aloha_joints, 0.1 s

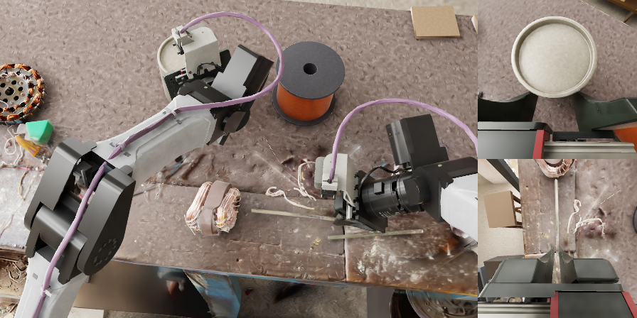R joints 13 91 50 -32 -41 -63, 271 -158 44, 7 69 -72, 99 -13 -2, 10. L joints -35 136 107 -27 -49 -46, 511 84 46, 74 40 -55, 46 -89 -2, 70. Camera -4 5 845, 43 0 -90, 0 -100 0
[-0.613, 2.367, 1.859, -0.464, -0.853, -0.809, 0.81, 0.228, 1.581, 0.869, -0.556, -0.714, -1.091, 0.11]

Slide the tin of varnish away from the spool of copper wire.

[-0.630, 2.274, 1.745, -0.384, -0.804, -0.712, 0.81, 0.246, 1.572, 0.866, -0.541, -0.711, -1.067, 0.00]
